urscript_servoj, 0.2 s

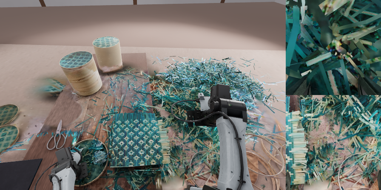R joints -14 78 97 -84 -7 -12, 277 -279 306, 44 1 -90, -1 -100 -2, 98. L joints 33 54 24 -44 -1 14, 144 324 37, 22 15 -96, 32 -94 -7, 55. Camera -79 -11 847, 70 -1 -71, -3 -100 -1
servoj([-0.2401, 1.3630, 1.6890, -1.4594, -0.1200, -0.2015]) # right
rq_move(0) # right
servoj([0.5720, 0.9512, 0.4126, -0.7633, -0.0096, 0.2519]) # left
rq_move(112) # left

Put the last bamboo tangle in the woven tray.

servoj([-0.2335, 1.3558, 1.6798, -1.4559, -0.1250, -0.2063]) # right
rq_move(9) # right
servoj([0.5673, 0.9577, 0.4137, -0.7630, -0.0100, 0.2497]) # left
rq_move(124) # left
